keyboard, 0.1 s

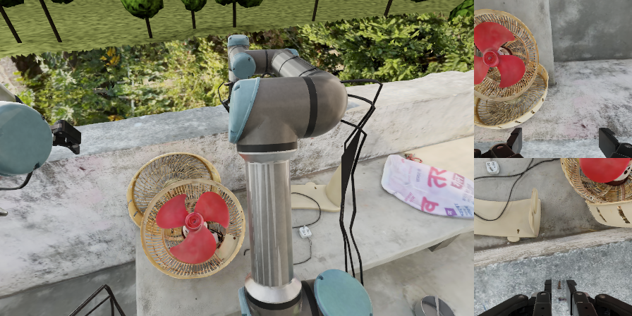R 5 525 882, 0 100 0, -99 0 -13, 20. L -412 337 411, -10 90 43, -97 0 -24, 88. Camera 937, 0 65 76, 100 0 0

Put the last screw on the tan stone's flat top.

R> f2 x1
